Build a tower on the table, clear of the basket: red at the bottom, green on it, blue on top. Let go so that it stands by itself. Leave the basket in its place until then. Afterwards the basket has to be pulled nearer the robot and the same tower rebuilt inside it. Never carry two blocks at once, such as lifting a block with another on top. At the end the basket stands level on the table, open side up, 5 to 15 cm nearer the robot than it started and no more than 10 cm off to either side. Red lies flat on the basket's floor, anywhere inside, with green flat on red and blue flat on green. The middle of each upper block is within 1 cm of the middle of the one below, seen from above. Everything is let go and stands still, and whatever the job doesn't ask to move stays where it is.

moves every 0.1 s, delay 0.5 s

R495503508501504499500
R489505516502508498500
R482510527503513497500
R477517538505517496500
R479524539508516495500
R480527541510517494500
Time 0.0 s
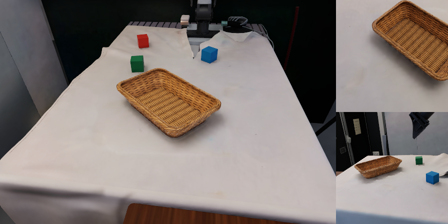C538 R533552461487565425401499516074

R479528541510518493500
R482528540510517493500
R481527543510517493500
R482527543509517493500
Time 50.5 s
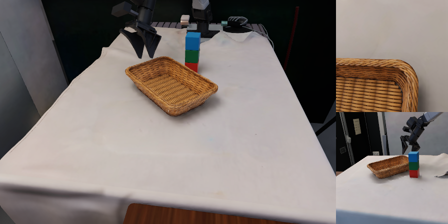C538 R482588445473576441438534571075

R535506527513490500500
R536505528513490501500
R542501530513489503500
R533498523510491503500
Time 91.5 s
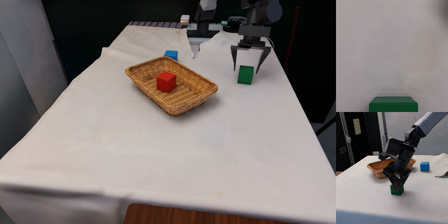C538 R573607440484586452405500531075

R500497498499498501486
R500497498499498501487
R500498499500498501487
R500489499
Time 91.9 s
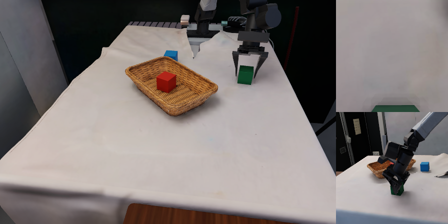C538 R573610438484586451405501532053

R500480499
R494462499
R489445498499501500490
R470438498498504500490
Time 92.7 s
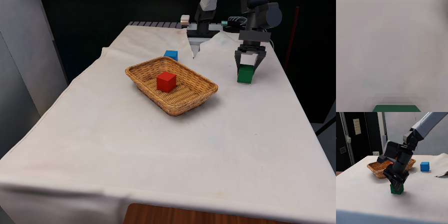C538 R573609438484586452405499530044

R462473505501503499490
R463470502500502499490
R462469501499503499490
R461468501498503500490
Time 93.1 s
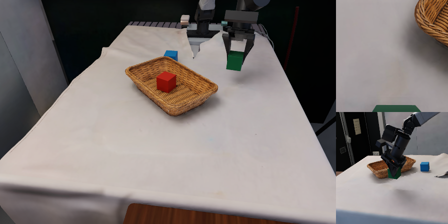C538 R558593434479584450408500539044

R461470501499503500490
R462472502499503500490
R462473501500503500490
R461478501501504499490
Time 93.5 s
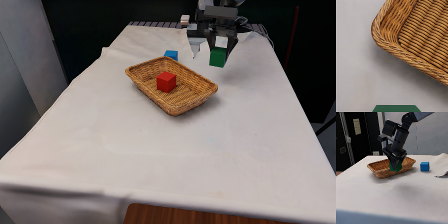C538 R546590434477586454410499543044

R462483502502504499490
R462490503503504499490
R462495503504503499490
R463496502504503499490
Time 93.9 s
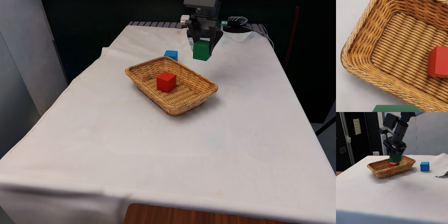C538 R530581433473584453413500550044

R476497502503501498490
R485506501502500498490
R493513499502500498490
R495517496
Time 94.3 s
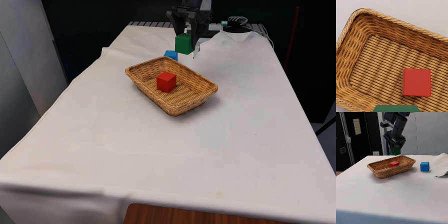C538 R516576431469583454417500556044

R494518494
R494515494
R494509495
R495508496
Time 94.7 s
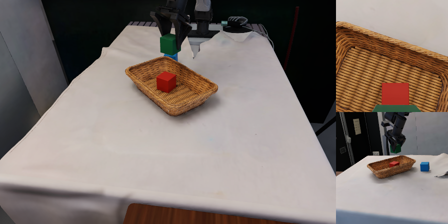C538 R506576430468584457419500559044

R497509497
R498511497
R498513497
R498514497
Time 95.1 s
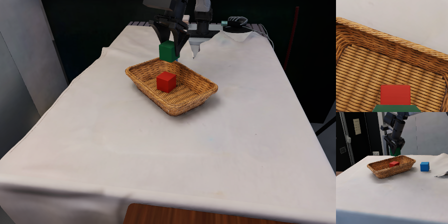C538 R504581429469585458419500559044

R498511499
R499508500
R500505500
R500503500
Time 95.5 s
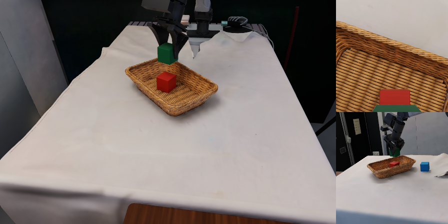C538 R503582428469585457419500559044

R500503501
R500504501
R500503501
R500502501
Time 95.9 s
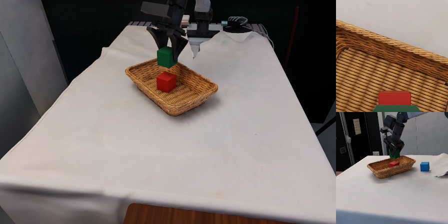C538 R503585427469585457419500559044

hold
hold
hold
hold
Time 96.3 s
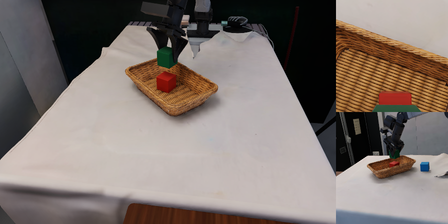C538 R503586427469585457419500559044

R499507498
R498512496
R497514495
R497514496
R497510496
R497506495499501501490
R497505494
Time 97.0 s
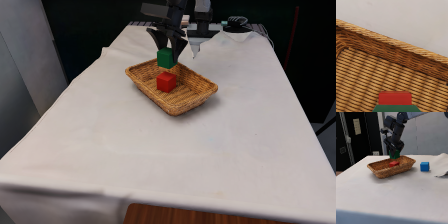C538 R503586427469585457419500559044

R498503496
R499504496
R499504496
R499503497
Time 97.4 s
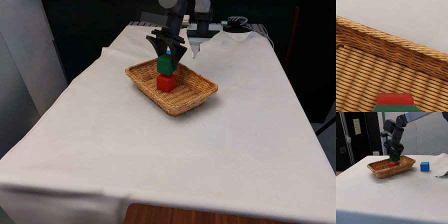C538 R502592426470586459419500559044

R499502498
hold
hold
hold
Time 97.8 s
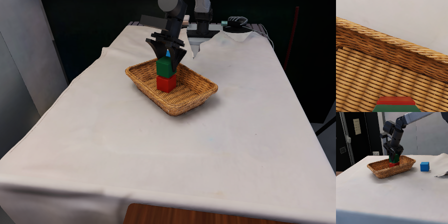C538 R502593425470586458419500559044

hold
hold
R500500500500500500531
R500500500500500500531
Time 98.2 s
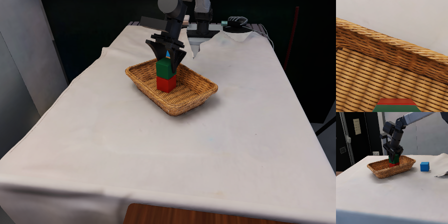C538 R502594425470585458419500559044

R500500500500501500526
R500500500500500500505
hold
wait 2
R500490500
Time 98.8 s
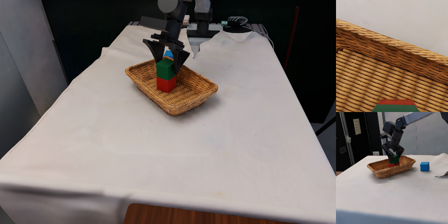C538 R502594425469585457419500559072

R500479500
R500457501499499500500
R500438501499497501500
R504437520498493501500
R508445541499490501500
R512471560502489500500
R511480559500489501500
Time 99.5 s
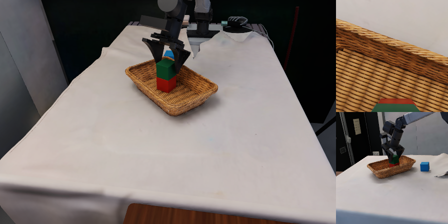C538 R502592424469585458419500559075

R509486549496489502500
R506487527494490503500
R505488522493490503500
R504488523491489504500
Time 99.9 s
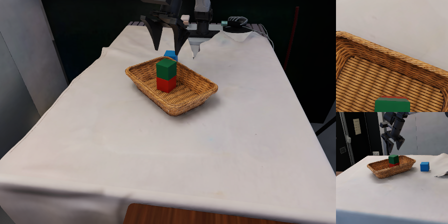C538 R502577429470584454417500555075

R506491534492489503500
R504487527493491503500
R503486523492491504500
R504489524491490504500
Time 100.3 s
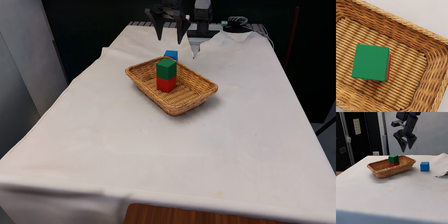C538 R504577446474586456413499550075

R507495535493489503500
R505492528494491503500
R505493524493490504500
R506497525492489504500
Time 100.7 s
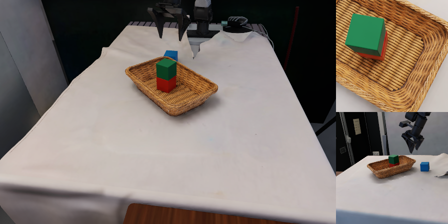C538 R505579458477584452410500543075

R508503534493488503500
R505500526495490503500
R503504511494491504500
R502510500494491504500
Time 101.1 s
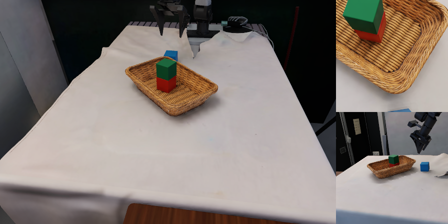C538 R506580469479583448407501538075

R502516500495492503500
R501513499495493503500
R497506496494495504500
R497499494494496504500
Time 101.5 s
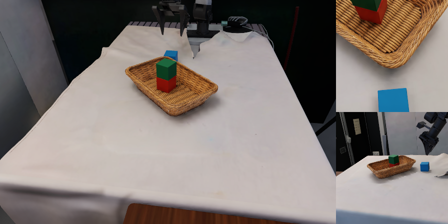C538 R506584480482581444405501532075

R497499493495497503500
R497499493496497502500
R498502493497497502500
R499505494498498501500
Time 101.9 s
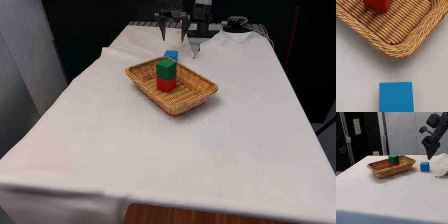C538 R508591482485581443404502527075

R500506495
R500505495
R500501496498498501500
R500499496
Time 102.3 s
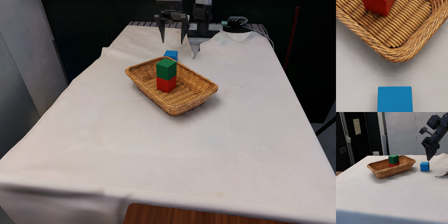C538 R507592481485579440403501525075

R501497497498498501500
R502497497
R502498498
R502498498
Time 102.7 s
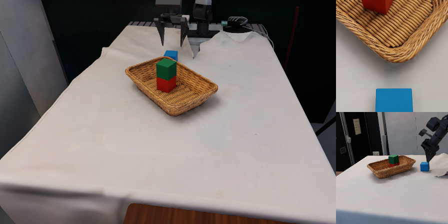C538 R506595480485579440403501525075

R502498499
R501498499
R501498499
R500497499
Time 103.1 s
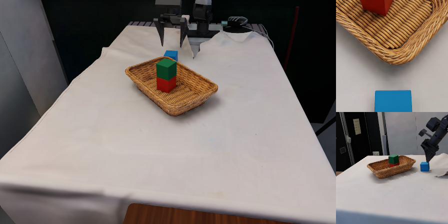C538 R506595480485578440403500525075

R500497500
R500497500
R500498500
hold
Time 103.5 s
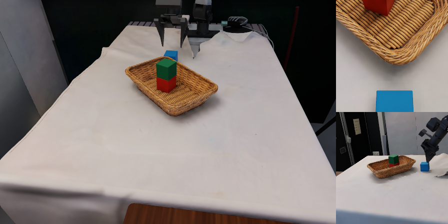C538 R506595479486578439403501524075

hold
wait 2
R499507498
R499515495
R498526491
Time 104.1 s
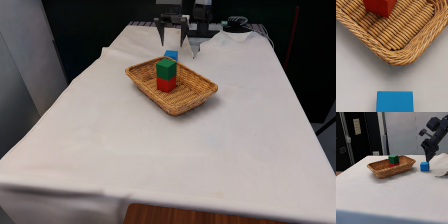C538 R506595479485578439403500523075

R497536488
R497534488
R495527488
R494515488498502502500
R493509489498502502500
R495507493499502501460
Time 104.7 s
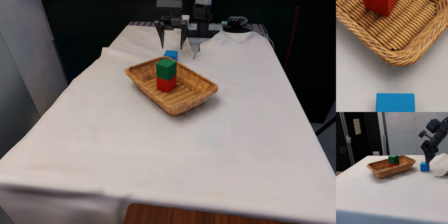C538 R506599478486577438403500523075

R496506497500503500460
R498506499501503500469
R499506500502502499487
R499506501502502499487
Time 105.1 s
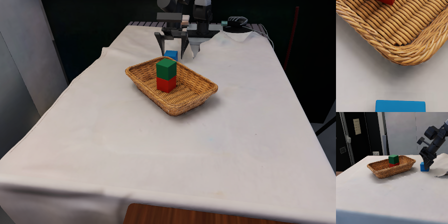C538 R507607476487578439402501521075

R499506501502502499487
R499497501
R499487501
R500468502502502499490
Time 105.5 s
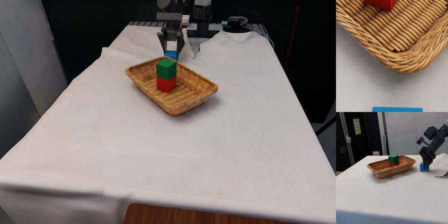C538 R506607474486576437402500521044

R500450502501503500490
R499433494500507501490
R499427488499510500490
R501436478501512498490
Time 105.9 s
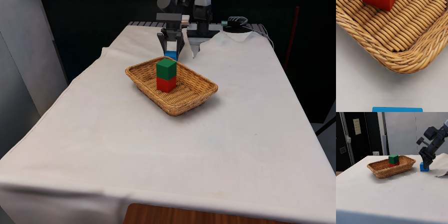C538 R506607474486577437402500522044

R502448474503514497490
R502460467505515496490
R500469463506516495490
R497472461506517496490
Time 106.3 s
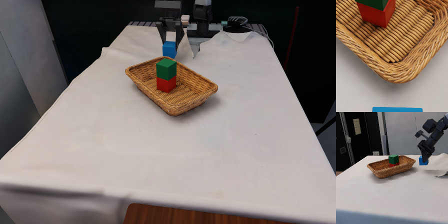C538 R505597473484577438403499525044

R496470460505518497490
R496475463504516498490
R496481467504515498490
R496490474505514497490
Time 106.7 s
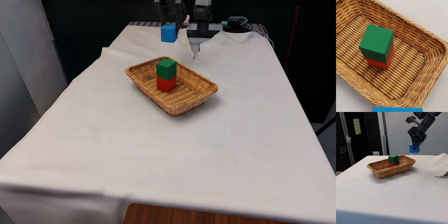C538 R505574458476574437406500535044

R496505482505511497490
R497514490504508498490
R498519496504506498490
R498516495503505499490
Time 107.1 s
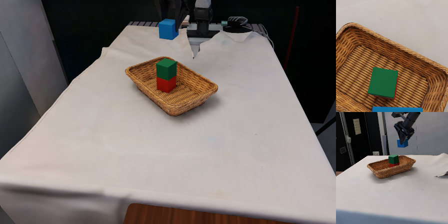C538 R504565440469575441412500547044

R498513493502503500490
R498508493
R498503493
R497501492
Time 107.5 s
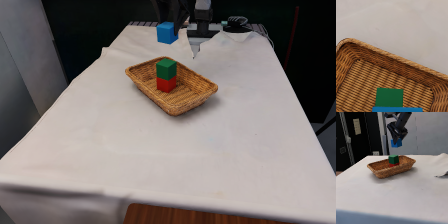C538 R503566432465576446416501555044

R496502492
R497505492
R498507493
R498506495
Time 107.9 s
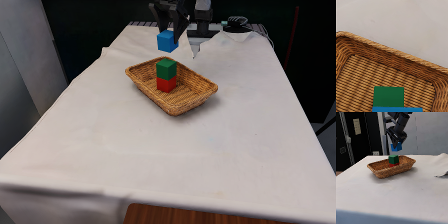C538 R504571431465579450418499557044

R499504497
R499504498
R500504499
R500504499
